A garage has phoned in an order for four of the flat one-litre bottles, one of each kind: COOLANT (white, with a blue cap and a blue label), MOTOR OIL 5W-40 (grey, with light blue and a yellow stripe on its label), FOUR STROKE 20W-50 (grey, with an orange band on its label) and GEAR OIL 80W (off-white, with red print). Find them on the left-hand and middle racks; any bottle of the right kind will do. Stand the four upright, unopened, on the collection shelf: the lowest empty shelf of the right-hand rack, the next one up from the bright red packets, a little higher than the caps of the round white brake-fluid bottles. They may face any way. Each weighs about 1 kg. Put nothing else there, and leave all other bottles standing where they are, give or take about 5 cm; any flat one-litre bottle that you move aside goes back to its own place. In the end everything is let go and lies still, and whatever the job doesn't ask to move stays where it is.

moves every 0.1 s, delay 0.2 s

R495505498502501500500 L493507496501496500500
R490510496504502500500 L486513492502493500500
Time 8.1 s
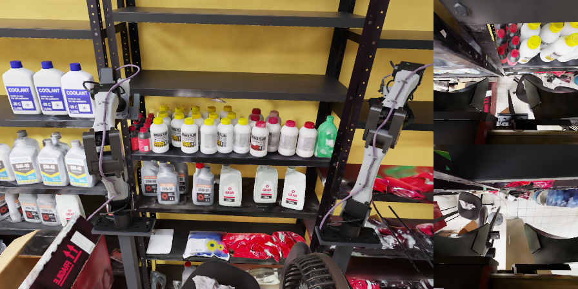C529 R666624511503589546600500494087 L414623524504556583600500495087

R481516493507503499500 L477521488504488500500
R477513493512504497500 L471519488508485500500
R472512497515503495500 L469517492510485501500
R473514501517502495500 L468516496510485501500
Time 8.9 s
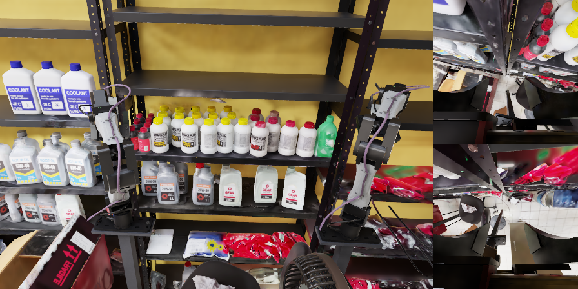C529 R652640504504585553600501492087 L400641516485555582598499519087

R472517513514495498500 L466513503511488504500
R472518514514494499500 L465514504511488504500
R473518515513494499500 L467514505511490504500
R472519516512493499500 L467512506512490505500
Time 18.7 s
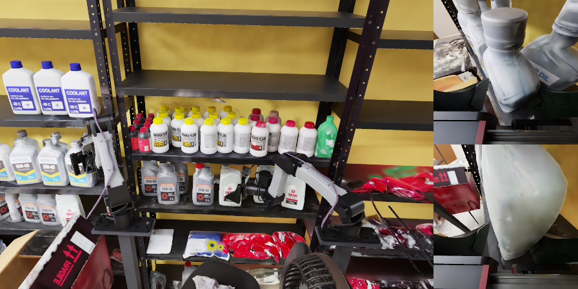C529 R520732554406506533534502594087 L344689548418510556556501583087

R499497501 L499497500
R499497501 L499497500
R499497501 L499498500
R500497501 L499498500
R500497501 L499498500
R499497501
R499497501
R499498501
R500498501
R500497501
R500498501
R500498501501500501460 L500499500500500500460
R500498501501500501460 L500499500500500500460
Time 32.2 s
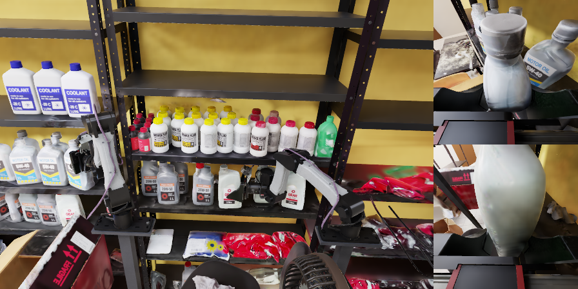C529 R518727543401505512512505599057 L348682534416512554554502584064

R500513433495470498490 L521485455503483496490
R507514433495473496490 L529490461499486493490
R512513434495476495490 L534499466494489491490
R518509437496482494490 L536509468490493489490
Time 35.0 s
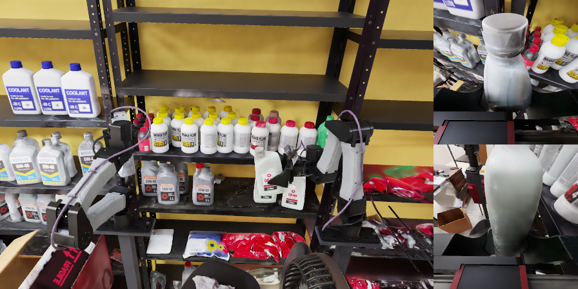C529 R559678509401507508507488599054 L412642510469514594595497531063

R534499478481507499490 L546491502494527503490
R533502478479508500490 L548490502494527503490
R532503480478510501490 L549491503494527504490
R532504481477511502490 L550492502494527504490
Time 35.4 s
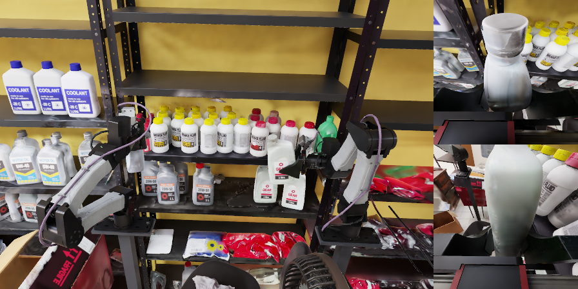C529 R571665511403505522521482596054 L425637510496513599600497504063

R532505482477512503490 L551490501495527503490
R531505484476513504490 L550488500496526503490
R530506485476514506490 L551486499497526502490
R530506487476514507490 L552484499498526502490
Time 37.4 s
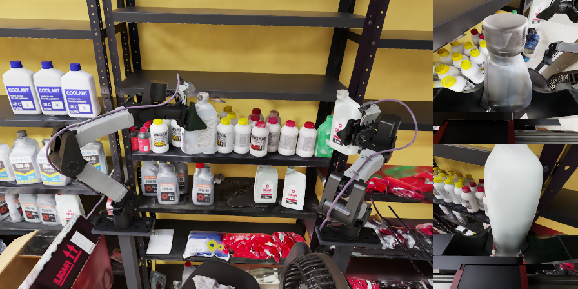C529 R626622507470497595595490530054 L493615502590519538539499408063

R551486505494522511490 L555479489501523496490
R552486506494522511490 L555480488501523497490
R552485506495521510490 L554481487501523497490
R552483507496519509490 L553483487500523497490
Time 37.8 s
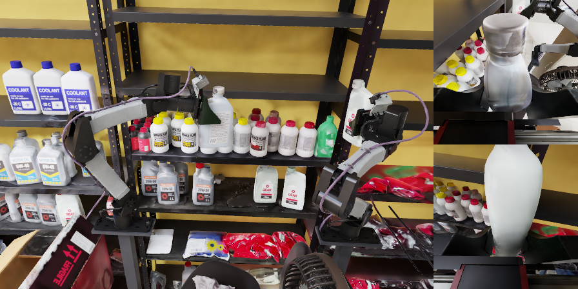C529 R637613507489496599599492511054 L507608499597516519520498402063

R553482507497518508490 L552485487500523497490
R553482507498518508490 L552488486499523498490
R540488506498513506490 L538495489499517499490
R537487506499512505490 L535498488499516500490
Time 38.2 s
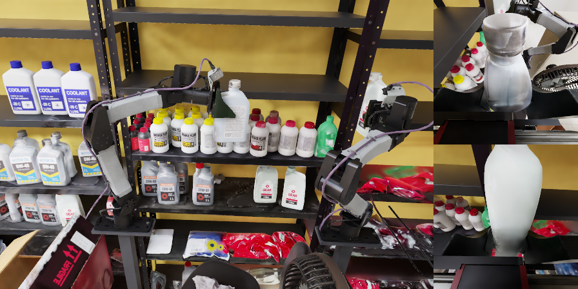C529 R650607509505496600600496495054 L521601497599513500500499400063

R535487506499510504490 L531501489498515501490
R536484506500510503490 L534501490498515501490
R531487504500509503490 L527508492497512503490
R528488503500508502490 L524513493496510504490
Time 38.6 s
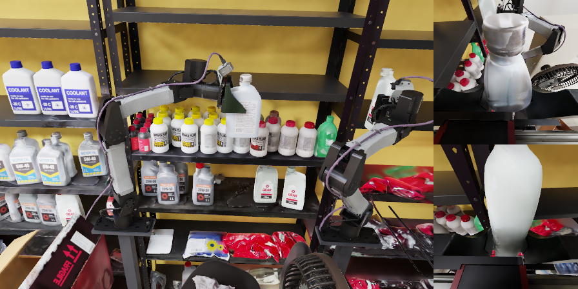C529 R658603511513497599599499487054 L530596495599509487487502401063

R525488504500507501490 L522514493496509505490
R525486504500507501490 L522514494496509505490
R525487504500507501490 L521515494496508506490
R524488504500507501490 L519518495495507506490
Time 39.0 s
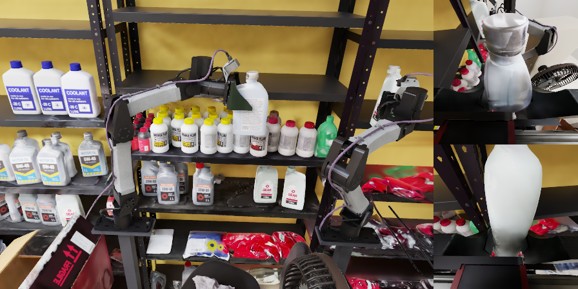C529 R662601512518497598598500482054 L536593493598507480480503402063

R523489503500506501490 L518520495495507507490
R523490503500506501490 L518522496495507507490
R523490503500506501490 L518521496495507508490
R520491503500506501490 L516522497495505508490
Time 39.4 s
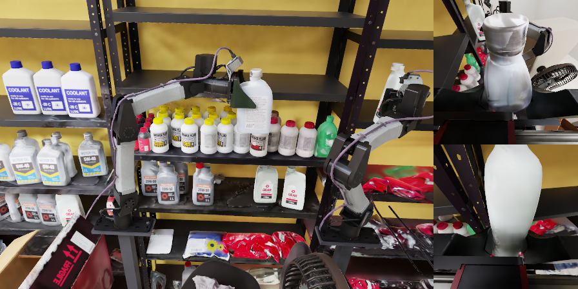C529 R665599513520497598598500480054 L539591492597505476476504403063

R518492503500505501490 L513523497495504508490
R516493502500504500490 L510525497495504508490
R514493502500504500490 L510525498495504508490
R514493502500504500490 L510525498495503508490
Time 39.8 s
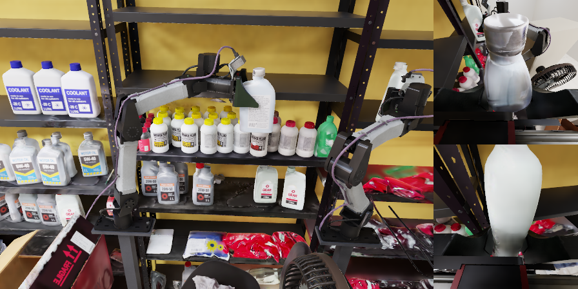C529 R667598513522497597597501478054 L540590492596505474473505404063

R514493502500504500490 L510525499495503508490
R513495502500503500490 L509523499495502507490
R509498501 L506518499496502506490
R504500500 L502509499498501503490
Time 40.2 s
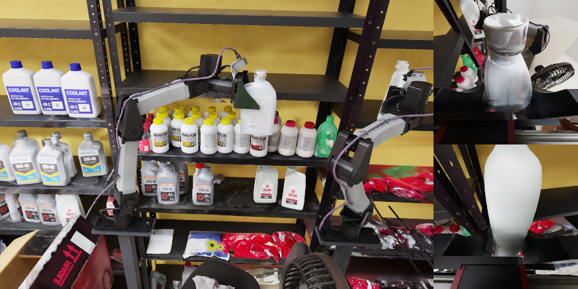C529 R669597513524496597597501476054 L542593492596507472472502404063

L499500498
R498498500 L498494498
R498498500 L498493498
R498498500 L498493498
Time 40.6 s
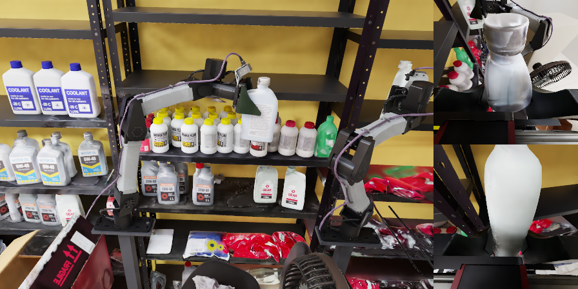C529 R671597514526497597597501474054 L543598492595512471471497404063

L498493498
L498494499
L498494499
L498494499
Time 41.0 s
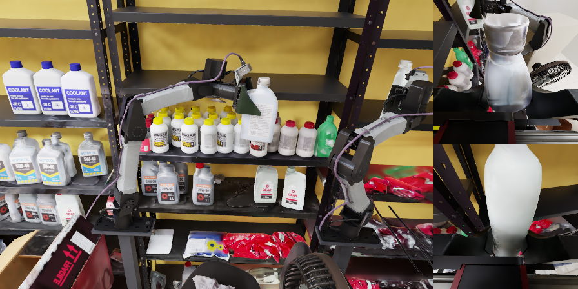C529 R671597514526497597597501474054 L543598492595511471471497404063

R502499510501500499490 L498494499
R505497521503500499490 L499494499
R510496532503500498490 L499494500
R512494539504500497490 L499494500
R515491539505502497490 L499495500
R516486537506504495490 L499495499
R516481536506504494490 L498496499
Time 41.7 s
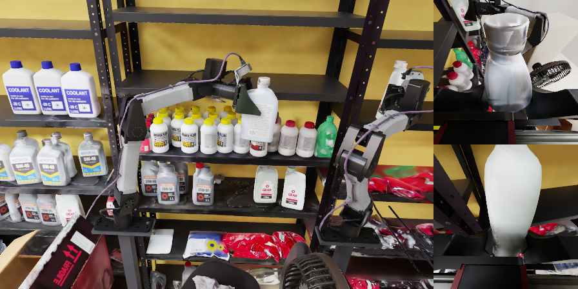C529 R672599523523498597597503477053 L543598492595511470471497404063

R516477536506503493490 L498497499
R515476537506503493490 L498497499
R514476537506503493490 L498498499
R513477537506502493490 L498498499
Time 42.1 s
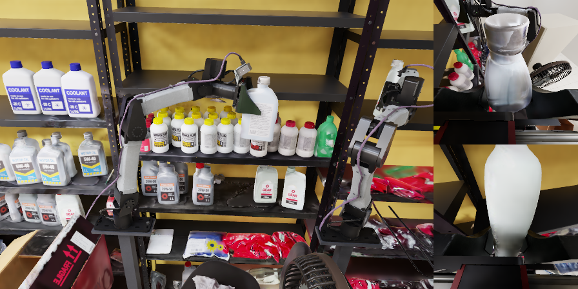C529 R676600536524500597597504476053 L543597492595511470471498404063

R512478537506502494490 L498498499
R512478537505502494490 L498498499
R512477537505502493490 L498498499
R511477537505502493490 L499500500
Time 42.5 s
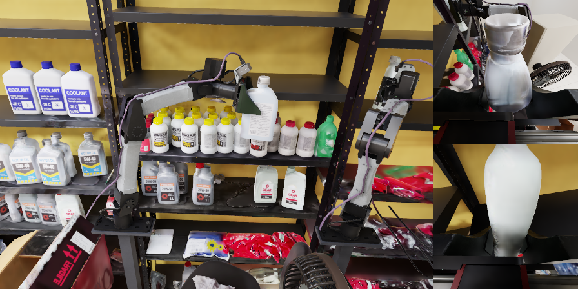C529 R680600549525500597597504475053 L543597492595510470471498404063

R510479537505501494490
R509481537504501495490 L501503501
R509483537503501496490 L501503501
R509485536502501497490 L501503501
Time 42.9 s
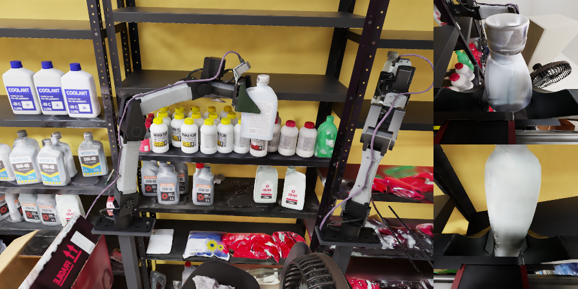C529 R684597562525499597597502475053 L543596491595510471470499404063

R508488535 L501503501
R508490535 L501503501
R508492535499501498490 L501503501
R505501528 L501503501
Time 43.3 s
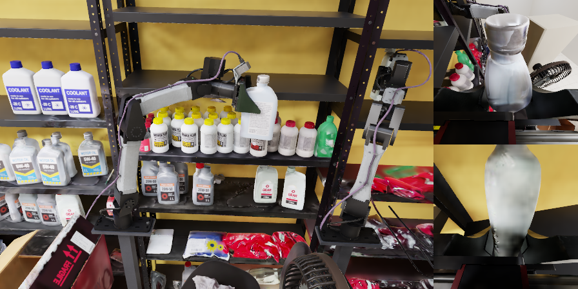C529 R688594575525497597597501475053 L543596491595510471470499404063

R502509521 L501503501
R499514510498501500490 L501503501
R498513505498501500490 L501503501
R498513502498501500490 L501503501
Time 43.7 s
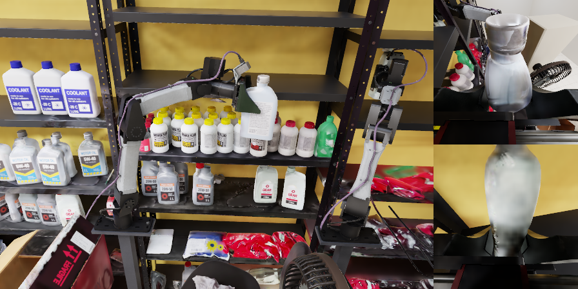C529 R690597584525498597597501475053 L543596491595510471470499404063

R497515501497500500490 L501503501
R497522502496500501490 L501503501
R497529503494500502490 L501503501
R497533503494500503490 L501503501
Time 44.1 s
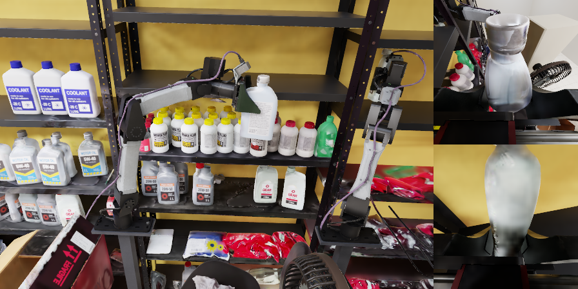C529 R691600585526501596596501474053 L543596491595510471470499404063

R497531503494500502490 L501503501
R497529503494499502490 L501502501
R496527503495499502490 L501502500
R496530503494499502490 L501502500
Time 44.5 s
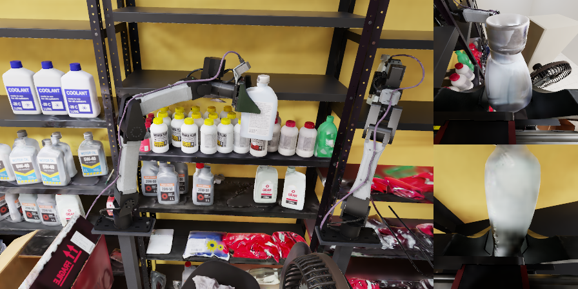C529 R691605585527506596596503473053 L543596491595510471470499404063

R497533503493499503490 L501502501
R497536503493499503490 L501502501
R497539503492499504490 L501502501
R497542504491499504490 L501502500
R497541503491499504490 L501502500
R497541503491499504490 L501502500
R497541503491499504490 L501502501
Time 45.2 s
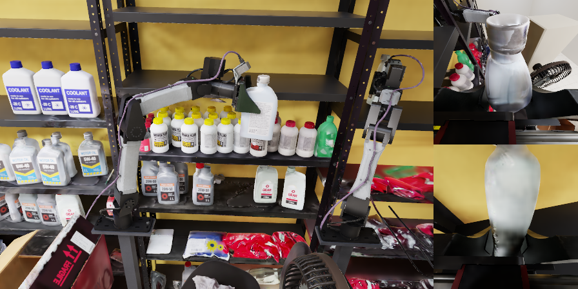C529 R691605585527505596596502473053 L543596491595510471470499404062

R497541503491499504490 L501502501
R497541503491499504490 L501502500
R497541502490500505490 L501502500
R496541502490500505490 L501502501
R497540501490500505490 L501502501
R497540501489500506490 L501502501
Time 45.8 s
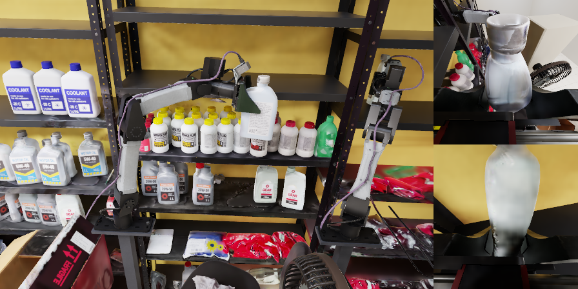C529 R691605586526503596596501474053 L543596491595510471470499404062

R497539501489500507490
R497540501489500507490
R498540501489500507490 L501502500
R496538499488499507535
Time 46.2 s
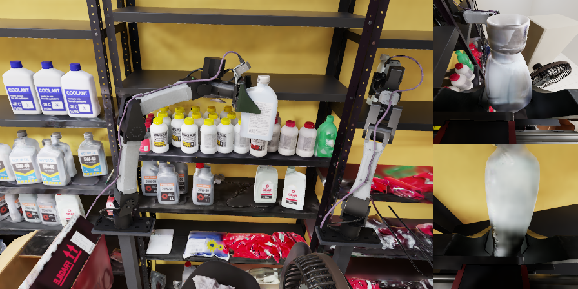C529 R691605586526502596596501474053 L543596491595510471470499404062

R494537498488499508535
R494536497488499508530
R497533496489499507500
R494531486489499507500
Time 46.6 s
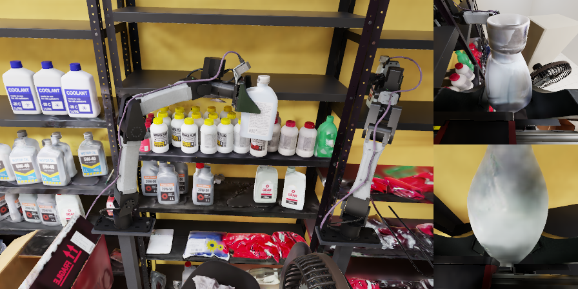C529 R690606586526503597597500474086 L543596491595510471470499404062

R492528475490499507500
R488522462491499507500
R486511455494499505500
R486505452496499504500
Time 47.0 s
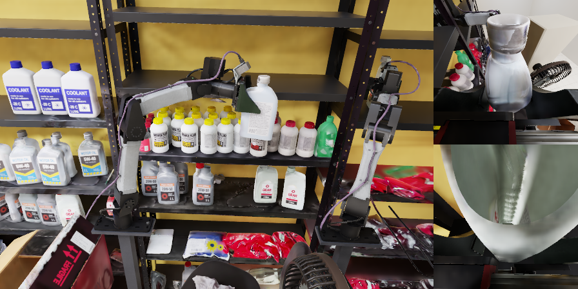C529 R688613583525508596597502474086 L543596491595510471470499404062

R488501451497499504500
R488501452498499504500
R486503453497498504500
R484506454496497505500
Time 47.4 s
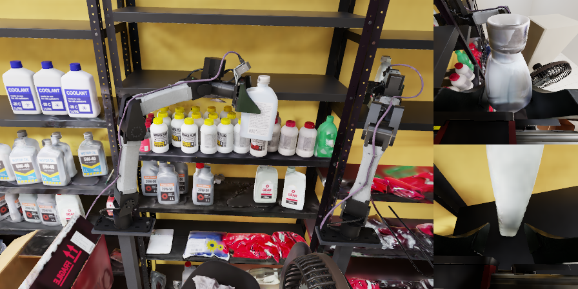C529 R685613569527511596596503472086 L543596491595510470470499404062

R484508455495497505500
R482510455495498505500
R481513455493498506500
R479515455492498507500
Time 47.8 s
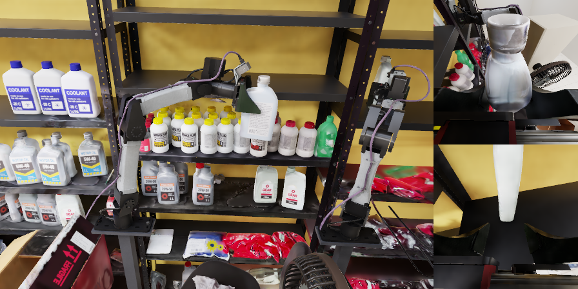C529 R681610556529509595596502471086 L543596491595510470470499404062

R479516455492498507500
R477520454491499508500
R475522455490499508500
R472523458490498508500
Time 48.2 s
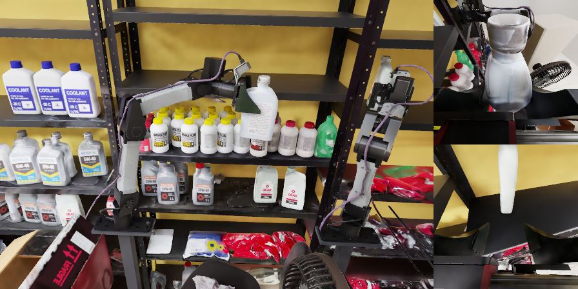C529 R677606542530505595595501469086 L543596491595510470470499404062

R471524460489498508500
R467526463489497509500
R465527465489497509500
R461528470489495509500
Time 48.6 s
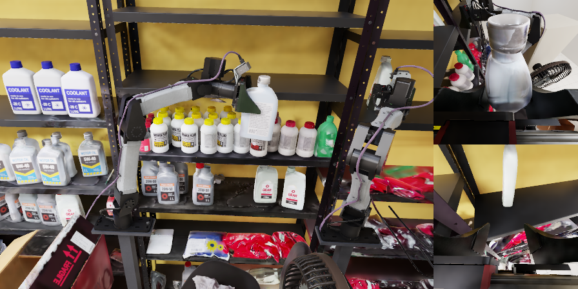C529 R670603530532504595595499468086 L543596491595510470470499404062

R458529474489493509500
R455530479489491509500
R454531481488490509500
R453531483488489509500
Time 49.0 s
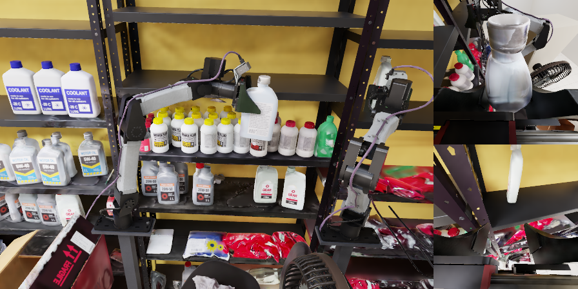C529 R659600520529502596596498471086 L543596491595510470470499404062

R454530484488489508500
R454531485489488508500
R456531485489487507500
R458531485488487506500
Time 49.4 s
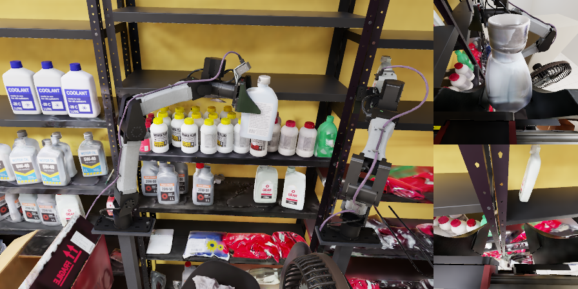C529 R644599515517500599599498483086 L543596491595510470470499404062

R458529486488486506500
R457528486489484505500
R458530486488484505500
R457531485488482504500
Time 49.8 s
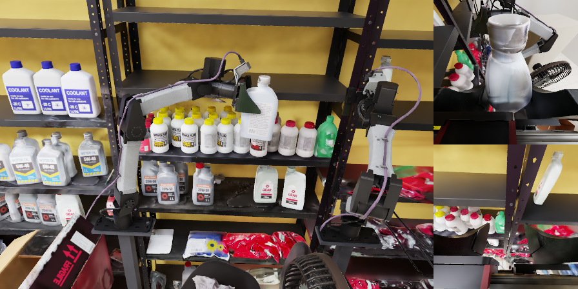C529 R630598511501498600600496499086 L543596491595510470470499404062

R455532485487481504500
R456533485487480503500
R456533484487479503500
R457532483487478502500
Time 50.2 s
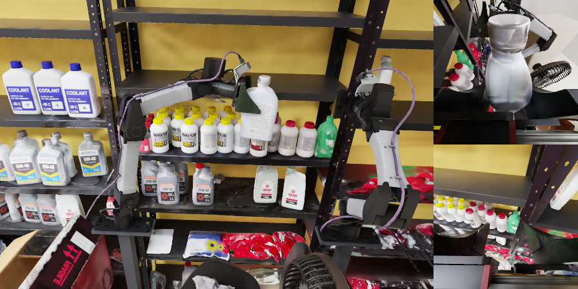C529 R616598506482496598598496518086 L543596491595510470470499404062

R456531482487477501500
R454531480487475501500
R454531478488475500500
R455530476488474500500
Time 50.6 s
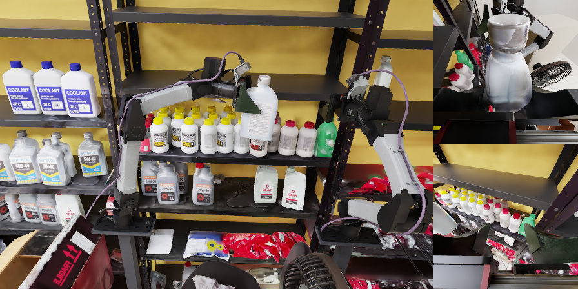C529 R603599502461496592592496539086 L543596491595510471470499404062

R456528474490474500500
R457525473491474499500
R457522472492473500500
R457517473494473500500
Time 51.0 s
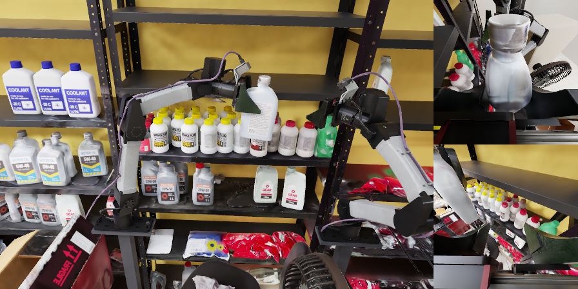C529 R589602496439498579579496561086 L543596491595510471471499404062

R458516475494473500500
R470515482494480500500
R471515488493482499500
R471516491492483498500
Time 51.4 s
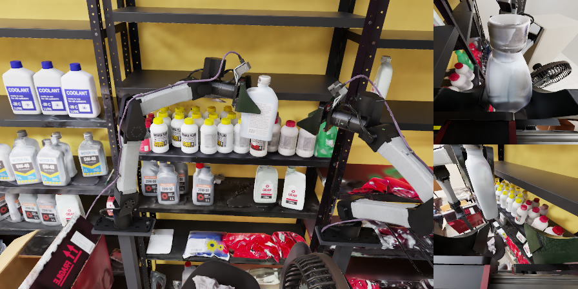C529 R577603488420496560560495580086 L543596491595510471471499404062

R469518492491482498500
R477519494491486498500
R481518496491488497500
R483515497491488497500
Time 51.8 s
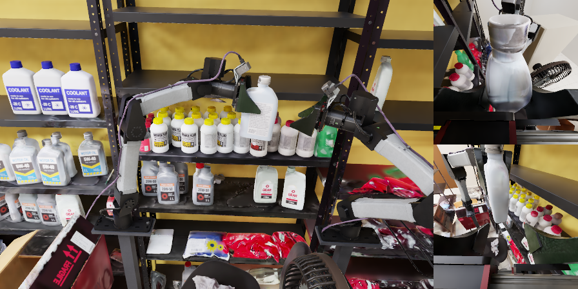C529 R569603486413494548548494587086 L543596491595510471471499404062

R482516497491488497500
R484515497491489497500
R486513496492490497500
R487513495492490497500
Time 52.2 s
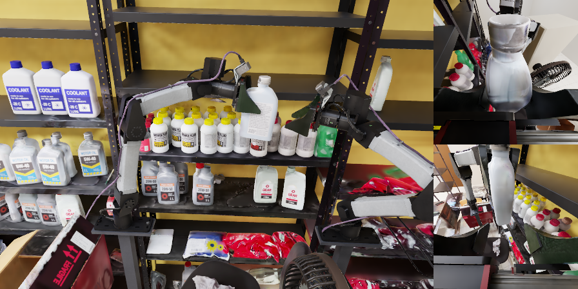C529 R565604486409495541542494591086 L543596491595510471471499404062

R487513495492490497500
R489513495492491497500
R492512495492493497500
R495512494492494497500
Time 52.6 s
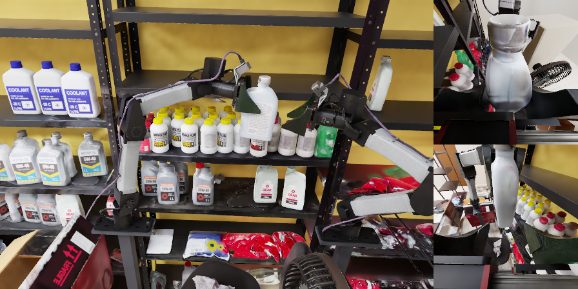C529 R562604487407495536536494593086 L543596491595510471471499404062

R496512494491495497500
R496513494491495497500
R497514495491496497500
R497513496492496497500
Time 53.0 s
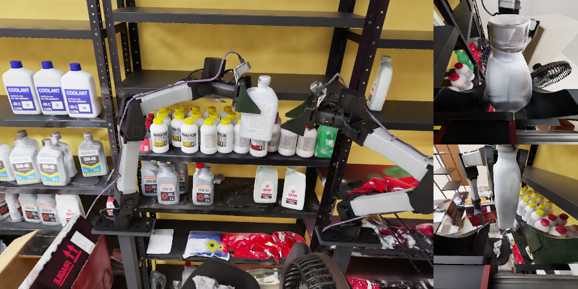C529 R561604487406494534534494594086 L543596491595510471471499404062

R499511497493498497500
R500510497494499497500
R501508498495500498500
R501504499497500498500
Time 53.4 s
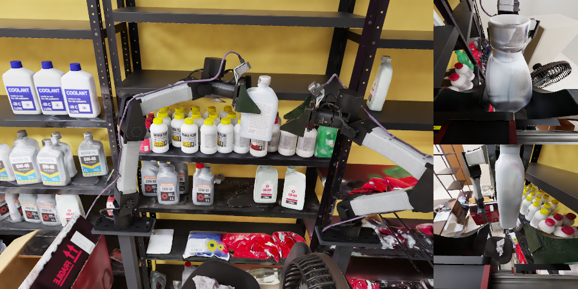C529 R559606486405497531531497595086 L543596491595510471471499404062

hold
hold
R501497500
R501497501
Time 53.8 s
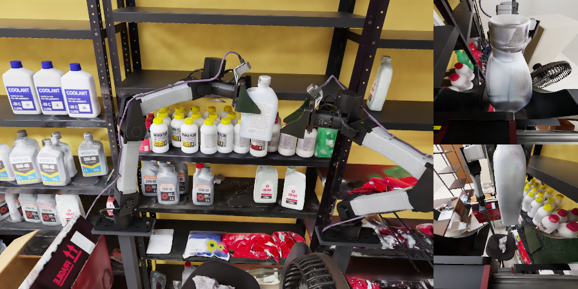C529 R560608485405500530530501595086 L543596491595510471471499404062

R501497501
R500498500
hold
hold
